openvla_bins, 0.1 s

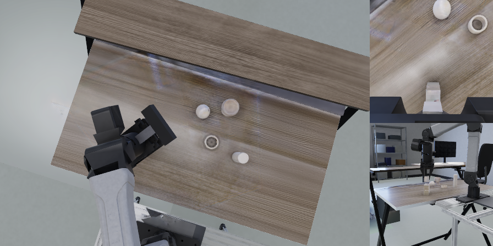R -130 64 744, 24 -12 96, 58 81 -4, 26. Camera 848, 0 -9 -100

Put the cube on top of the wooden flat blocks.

128 128 129 128 128 128 0
